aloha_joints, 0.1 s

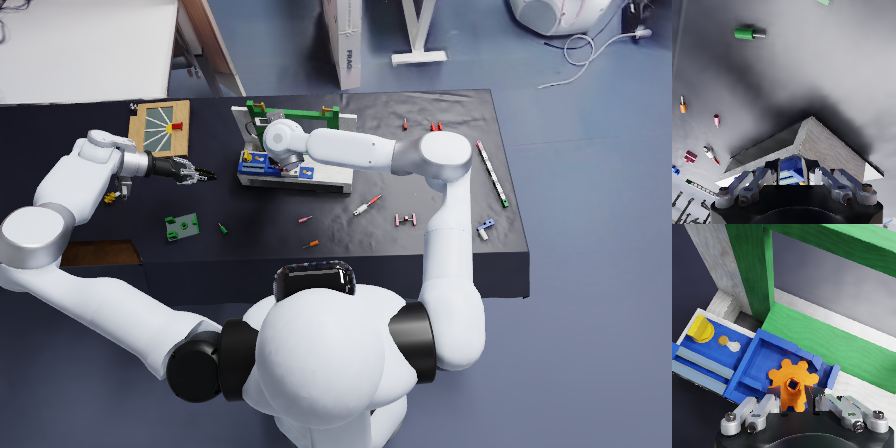R joints 26 79 -65 82 150 -29 67, 558 87 113, 34 8 -94, 25 -97 1, 25. L joints 131 36 -60 -65 91 -5 -68, 525 301 132, 9 -73 -68, 82 45 -36, 23. Camera -28 -21 1167, 34 -2 -94, -9 -100 -1
[2.278, 0.622, -1.043, -1.128, 1.592, -0.084, -1.194, 0.26, 0.448, 1.382, -1.133, 1.426, 2.625, -0.501, 1.178, 0.28]

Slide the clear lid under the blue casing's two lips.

[2.236, 0.573, -1.001, -1.179, 1.697, -0.007, -1.168, 0.31, 0.475, 1.366, -1.116, 1.462, 2.660, -0.495, 1.210, 0.28]
